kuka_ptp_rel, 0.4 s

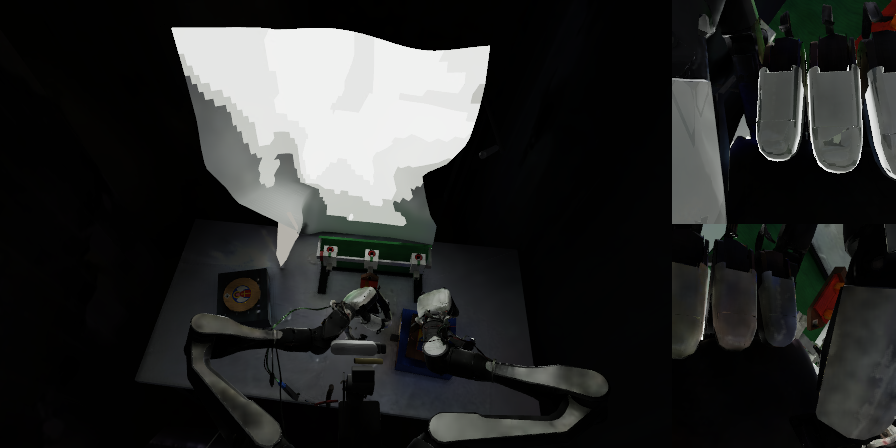R joints -23 -35 16 -82 -65 13, 312 -256 174, 3 14 -99, -99 10 -1, 22, tips 44 96 68, 47 48 74, 26 76 7, 41 75 -7, 54 72 -21. L joints 28 -77 44 -71 -43 85, 335 -124 157, -20 -98 -5, 96 -19 -19, 0, tips 46 -83 63, 44 -57 65, 25 -71 7, 30 -78 -17, 50 -69 -22. Camera -93 22 1288, 56 0 -83, -2 -100 -2

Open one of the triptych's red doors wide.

R: GRIP(27.4)
L: PTP_REL {A1 0.66, A2 -1.53, A3 1.40, A4 -8.98, A5 -2.53, A6 -8.01}
